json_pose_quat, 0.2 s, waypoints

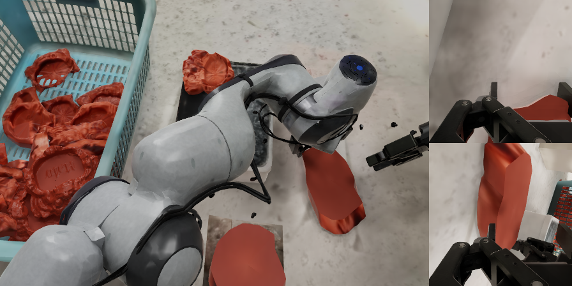R 448 -379 93, -14 83 -53, -20 50 84, 71. L 534 -276 14, 6 3 -100, 23 -97 -2, 70. Camera 77 -4 954, 46 -3 -89, -7 -100 0
{"right": {"position": [0.448, -0.379, 0.093], "rotation": [0.013, 0.123, -0.867, -0.483], "gripper": 0.071}, "left": {"position": [0.534, -0.276, 0.014], "rotation": [0.012, -0.993, -0.116, -0.030], "gripper": 0.070}}

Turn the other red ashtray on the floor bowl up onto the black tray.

{"right": {"rotation": [0.012, 0.123, -0.867, -0.483], "gripper": 0.070}, "left": {"position": [0.533, -0.282, 0.013], "rotation": [0.007, -0.992, -0.121, -0.033]}}
